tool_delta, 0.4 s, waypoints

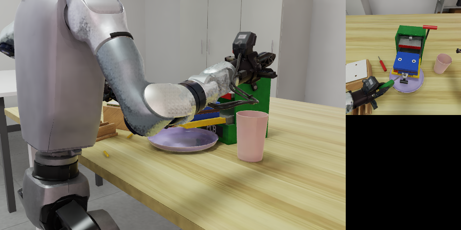R 214 41 751, 78 -25 58, -60 1 80, 0. L -108 179 915, 85 50 -15, 18 0 98, 17. Camera 291, 0 22 97, 100 0 0

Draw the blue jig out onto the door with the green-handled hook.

R500500500 L477497480501498498483
